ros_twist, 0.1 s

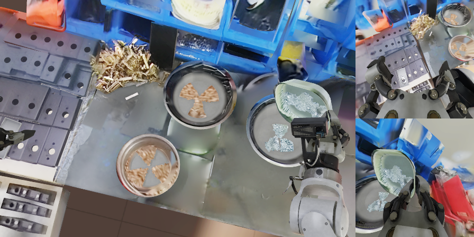R 538 -247 203, 99 -2 -15, 6 -85 52, 3. L 360 451 222, 75 -30 -59, -39 -92 -2, 121. Camera 191 26 1021, 30 7 -95, 24 -97 0

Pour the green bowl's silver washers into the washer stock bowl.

right_twist: {linear: {x: -0.003, y: 0.017, z: 0.006}, angular: {x: -0.45, y: -0.51, z: 0.23}}
right_gripper: {position: 0.000}
left_twist: {linear: {x: 0.000, y: 0.000, z: 0.000}, angular: {x: 0.00, y: 0.00, z: 0.00}}
left_gripper: {position: 0.121}
